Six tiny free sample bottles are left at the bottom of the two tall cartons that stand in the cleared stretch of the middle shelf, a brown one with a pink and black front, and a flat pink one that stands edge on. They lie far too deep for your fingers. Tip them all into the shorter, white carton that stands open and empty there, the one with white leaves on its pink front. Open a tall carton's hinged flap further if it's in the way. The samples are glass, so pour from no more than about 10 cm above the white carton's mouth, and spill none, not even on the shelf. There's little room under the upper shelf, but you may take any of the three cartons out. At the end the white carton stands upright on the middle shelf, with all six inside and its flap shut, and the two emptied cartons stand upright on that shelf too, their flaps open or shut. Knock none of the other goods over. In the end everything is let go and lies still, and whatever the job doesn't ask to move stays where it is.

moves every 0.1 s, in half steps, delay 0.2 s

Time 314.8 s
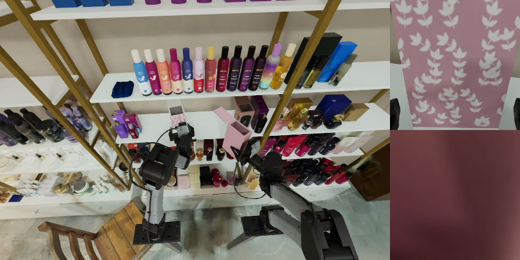C549 R544658363439501579579500561052 L472671407473499596596499527097

L496534538490502505500
L494536540490500505500
L490536535490500503500
L490536531490500503500
L492534532490500503500
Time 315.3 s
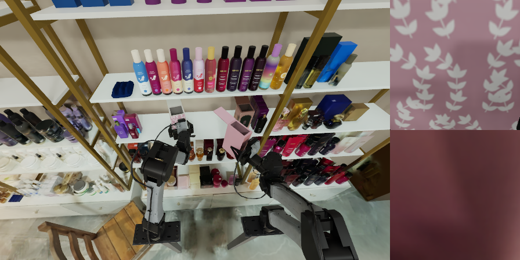C549 R544658363439501579579500561052 L471671412474500596596499526097

L492534532490500503500
L492534532490498503500
L493534524490498503500
L495536520490498503500
L495536516490500503500
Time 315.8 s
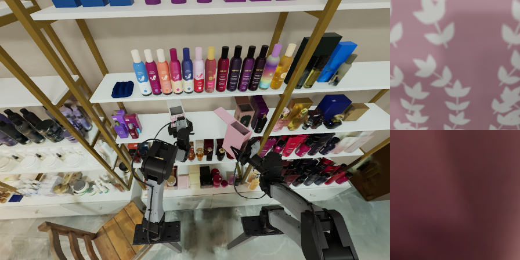C549 R544658363439501579579500561052 L471670416474500597597499526097

L495534514492500503500
L495534514492498503500
L495534514492498503500
L495528512492498503500
L496518506494498502500
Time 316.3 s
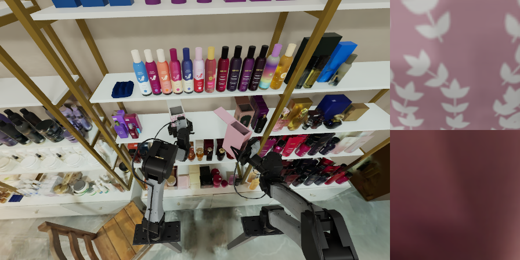C549 R544658363439501579579500561052 L471673417474501597597500526097

L496504502
hold
hold
hold
L500498500502500500472
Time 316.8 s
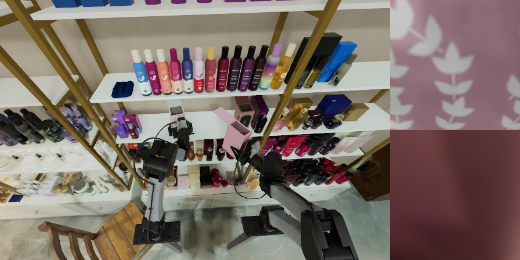C549 R544658363439501579579500561052 L470675417473504596596502526097

L500498500502500500472
L500498500502500500484
L502498500502500500486
L502498500502500500487
L502498500502500500487
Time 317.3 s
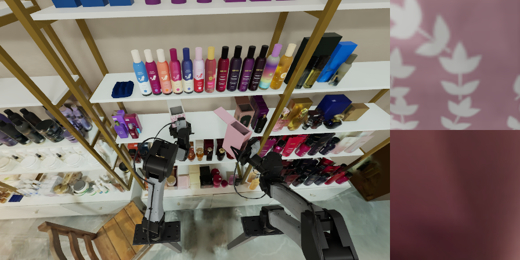C549 R544658363439501579579500561052 L470675417473504596596502527083

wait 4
L502468500508500502490
L502436500514500503490
L500428500514500503490
L500400500520500505490
L500372500524500505490
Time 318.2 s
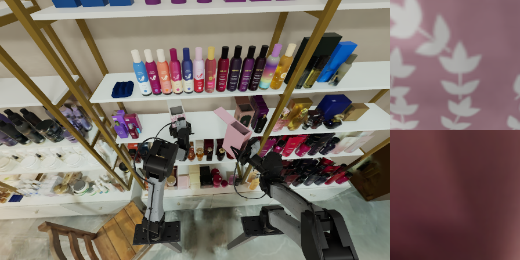C549 R544658363439501579579500561052 L470675417473503596596502527083

L500358498528500504490
L500350494528500500490
L499354490530500496490
L499356490532500494490
L498356492535500492490
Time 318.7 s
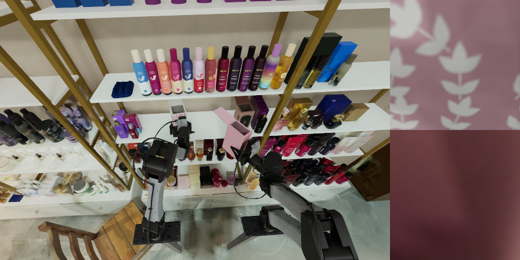C549 R544658363439501579579500561052 L470674418473506596596509526083

L499348488535500490490
L499348488535500490490
L499348490537500490490
L501350490539500490490
L500350492541502488490
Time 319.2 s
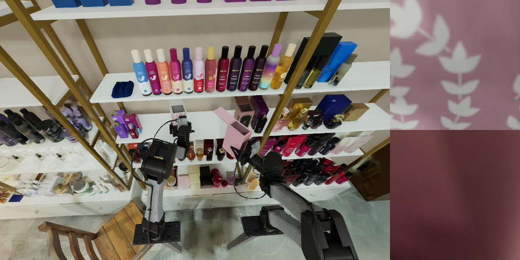C549 R544658363439501579579500561052 L470674418473509596596511526083

L500350492541502488490
L500350492541500488490
L500354492541500488490
R498498500502500498490 L502372466537500490490
R498496500 L504404440528498494490
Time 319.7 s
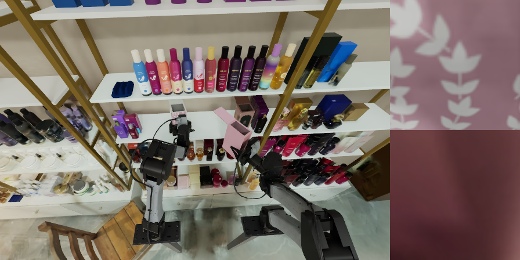C549 R544658363439501579579500561052 L470670418473506596596510526083

R498494500508498497490 L505450416520496497490
R498490500510498495490 L510498402508496500490
R498488500512498493490 L509526412502496504490
R496482500519498491490 L505534414498496506490
R494476500523498489490 L503524412500496506490
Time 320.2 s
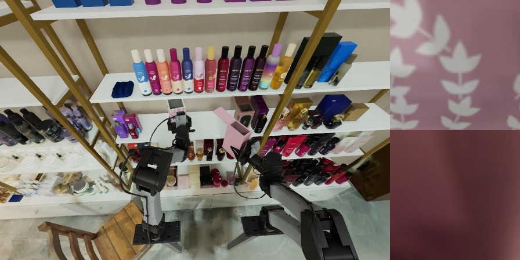C549 R544658364438500579579498562052 L472654405473492596596503527083

R494476500523498489490 L501514414
R494472500527496488490 L507506412502500502490
R494470500531496486490 L510508410498504504490
R494472500529496486490 L509518418494506504490
R492468498531496486490 L515528417488512507490
